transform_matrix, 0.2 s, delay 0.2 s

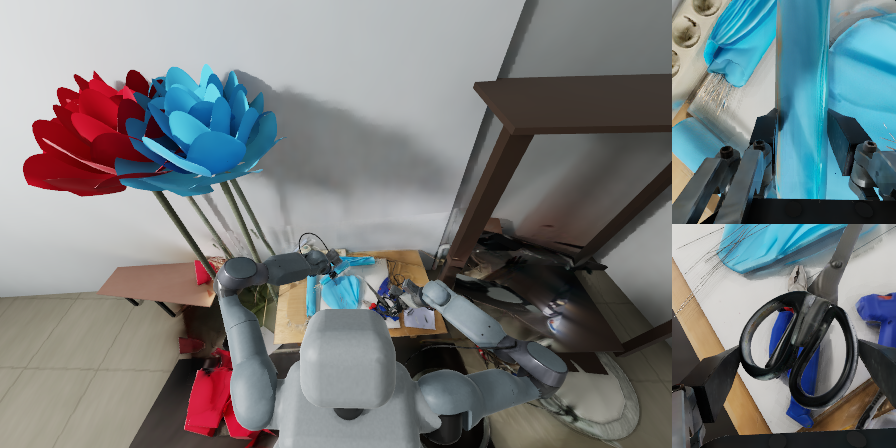R 454 -175 95, 24 51 -82, 89 -45 -2, 84. L 629 72 89, 40 -19 -90, -73 -66 -19, 34. Camera -125 0 1259, 68 4 -73, 3 -100 -3
right matrix: 0.383 0.891 0.244 0.454 0.729 -0.453 0.513 -0.175 0.567 -0.018 -0.823 0.095; gripper: 0.084
left matrix: 0.551 -0.731 0.401 0.629 -0.730 -0.656 -0.193 0.072 0.404 -0.186 -0.895 0.089; gripper: 0.034

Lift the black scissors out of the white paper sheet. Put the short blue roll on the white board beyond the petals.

right matrix: 0.186 0.974 0.132 0.466 0.799 -0.228 0.557 -0.139 0.572 0.002 -0.820 0.104; gripper: 0.044
left matrix: 0.309 -0.889 0.337 0.660 -0.860 -0.413 -0.299 0.023 0.405 -0.198 -0.893 0.094; gripper: 0.000
